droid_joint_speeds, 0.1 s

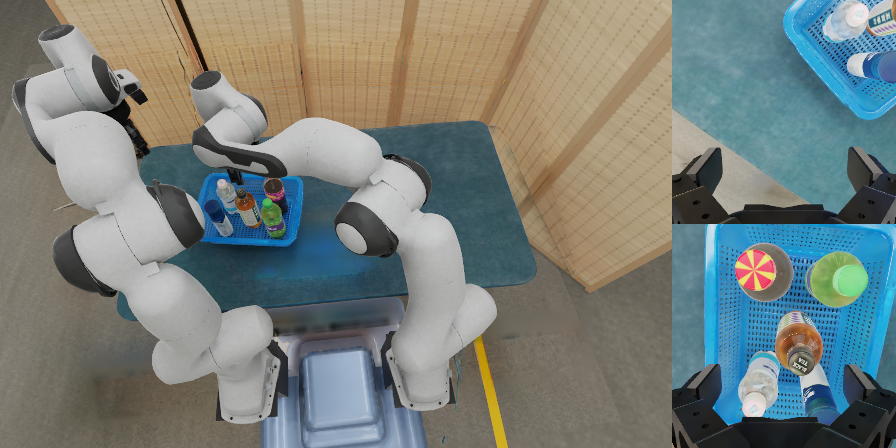R joints 29 29 19 -80 -10 108 96, 505 234 285, 1 0 -100, -100 3 -1, 85. L joints 18 7 7 -96 -1 102 29, 544 502 382, 0 0 -100, -76 -66 0, 85. Camera -174 -16 1162, 48 -2 -88, -6 -100 -2

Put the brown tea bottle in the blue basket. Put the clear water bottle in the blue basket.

[-0.01, 0.00, 0.02, -0.01, -0.01, 0.00, 0.01, 0.01, 0.00, 0.00, 0.00, 0.00, 0.00, 0.00, 0.00, 0.00]
